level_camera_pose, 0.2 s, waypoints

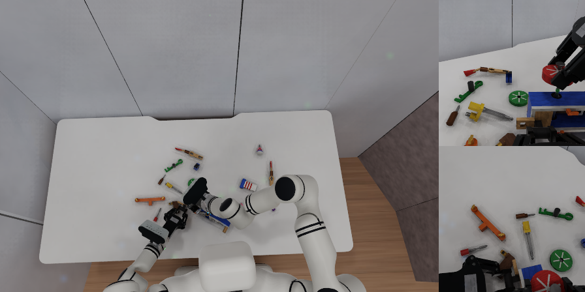R -94 1241 246, -40 87 30, 61 1 79, 43. L -145 1311 213, 41 50 77, 89 -1 -47, 24. Camera 1350, 0 94 34, 100 0 0
R477810311460587530561501579043 L464828303541550577589499453024

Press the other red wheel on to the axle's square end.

R477812311460587530560501580027 L464828303540550576589499454007
